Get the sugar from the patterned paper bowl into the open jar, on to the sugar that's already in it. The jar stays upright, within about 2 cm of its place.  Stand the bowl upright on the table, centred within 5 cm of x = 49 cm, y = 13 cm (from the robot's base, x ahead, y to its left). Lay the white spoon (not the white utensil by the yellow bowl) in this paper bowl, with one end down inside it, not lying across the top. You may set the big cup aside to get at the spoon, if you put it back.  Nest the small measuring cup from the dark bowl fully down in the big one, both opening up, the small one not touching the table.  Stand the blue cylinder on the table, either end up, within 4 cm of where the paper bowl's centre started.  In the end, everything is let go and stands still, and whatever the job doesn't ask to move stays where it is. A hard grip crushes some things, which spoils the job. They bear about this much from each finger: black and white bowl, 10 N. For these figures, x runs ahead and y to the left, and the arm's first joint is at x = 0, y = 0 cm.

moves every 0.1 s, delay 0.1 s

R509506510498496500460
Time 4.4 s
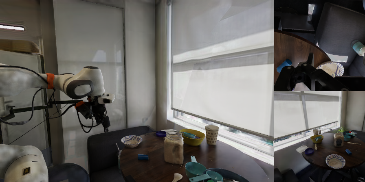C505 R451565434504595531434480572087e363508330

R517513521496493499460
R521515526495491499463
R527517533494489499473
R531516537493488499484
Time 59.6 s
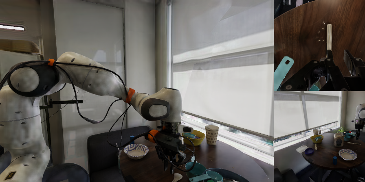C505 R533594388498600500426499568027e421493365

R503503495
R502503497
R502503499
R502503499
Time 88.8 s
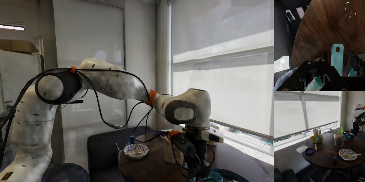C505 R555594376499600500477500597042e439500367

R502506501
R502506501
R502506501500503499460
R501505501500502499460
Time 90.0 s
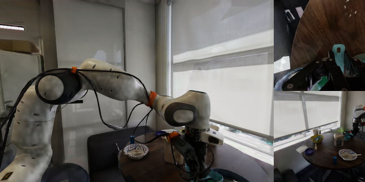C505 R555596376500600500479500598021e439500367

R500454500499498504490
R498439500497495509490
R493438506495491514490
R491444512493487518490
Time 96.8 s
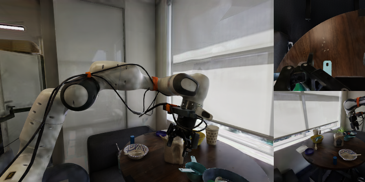C505 R538573386462591481455500589088e449507375

R502499500
hold
hold
hold
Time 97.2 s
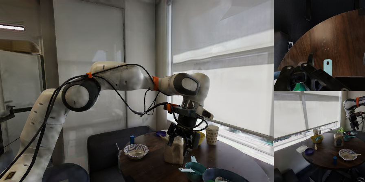C505 R539573386463591481455500589088e450508375

hold
hold
hold
hold
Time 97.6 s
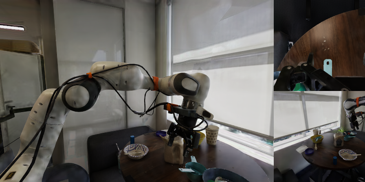C505 R539573386463591481455500589088e450508375

hold
hold
hold
hold
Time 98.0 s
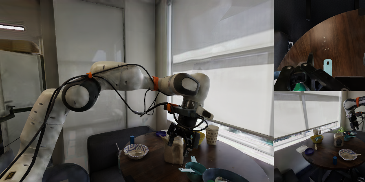C505 R539573386463591481455500589088e450508375

hold
hold
hold
hold
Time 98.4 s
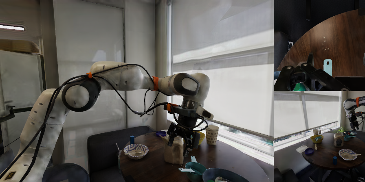C505 R539573386463591481455500589088e450508375

done
